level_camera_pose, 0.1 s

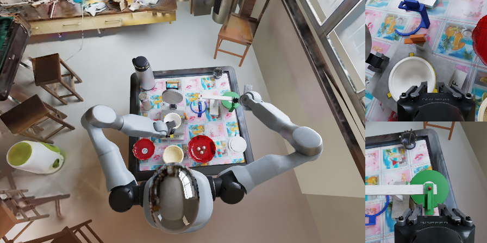R 374 1128 562, 3 90 43, 100 1 -10, 32. L -67 1240 405, 25 90 34, 41 22 -89, 21. Camera 1361, 0 94 34, 100 0 0
R593782391503590543600501490032 L483810351525590534541522411021

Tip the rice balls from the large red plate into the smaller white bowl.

R593782391503590543600501490033 L482806349526590534540522411022
